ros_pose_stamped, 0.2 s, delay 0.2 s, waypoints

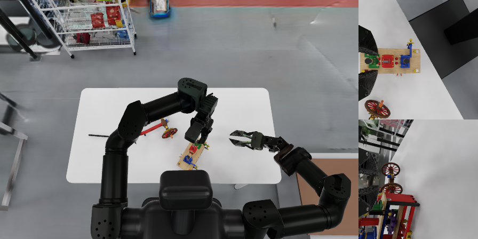R 412 -253 152, 29 82 -49, -96 25 -15, 17. L 352 -59 290, -22 13 -97, 50 86 1, 25. Camera 29 1 1346, 37 1 -93, 1 -100 -1
right_pose: {position: {x: 0.4118, y: -0.2535, z: 0.1519}, orientation: {x: -0.557, y: 0.661, z: 0.252, w: 0.435}}
right_gripper: {position: 0.0172}
left_pose: {position: {x: 0.3524, y: -0.0594, z: 0.2903}, orientation: {x: -0.257, y: -0.957, z: -0.037, w: 0.126}}
left_gripper: {position: 0.0251}

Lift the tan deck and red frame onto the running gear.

right_pose: {position: {x: 0.4118, y: -0.2540, z: 0.1515}, orientation: {x: -0.557, y: 0.661, z: 0.252, w: 0.434}}
left_pose: {position: {x: 0.3449, y: -0.0583, z: 0.2583}, orientation: {x: -0.258, y: -0.957, z: -0.037, w: 0.126}}
left_gripper: {position: 0.0252}
